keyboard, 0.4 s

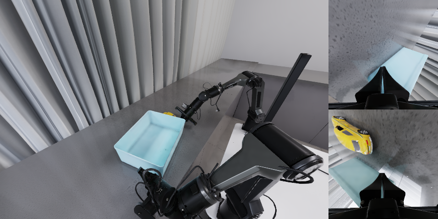R 88 503 593, -64 73 -23, 76 56 -31, 0. L -57 497 250, -40 66 64, -68 -68 28, 0. Camera 533, 0 55 83, 100 0 0

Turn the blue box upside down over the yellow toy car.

R> r1 s1
